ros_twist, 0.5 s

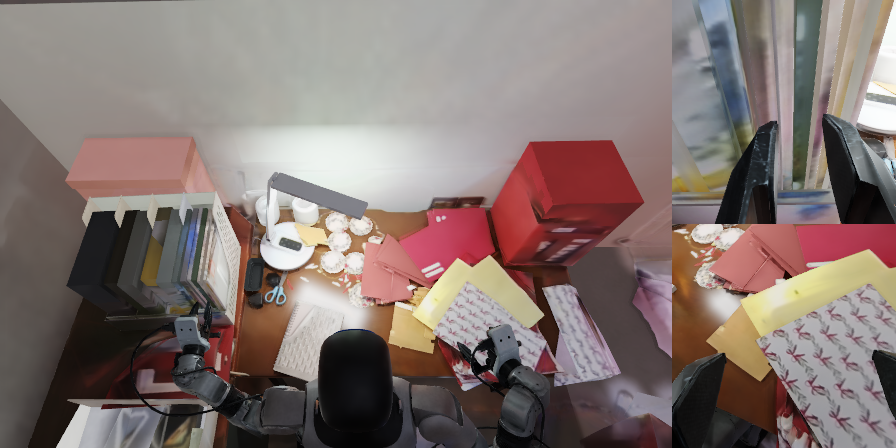R 164 -281 177, 76 33 -57, 37 -93 -4, 82. L 248 377 169, 99 5 -12, 4 -100 -2, 22. Camera -91 22 1084, 53 2 -85, 0 -100 -2

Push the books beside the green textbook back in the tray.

right_twist: {linear: {x: 0.000, y: 0.000, z: 0.000}, angular: {x: 0.00, y: 0.00, z: 0.00}}
right_gripper: {position: 0.082}
left_twist: {linear: {x: 0.019, y: -0.003, z: 0.000}, angular: {x: 0.00, y: 0.00, z: 0.00}}
left_gripper: {position: 0.021}
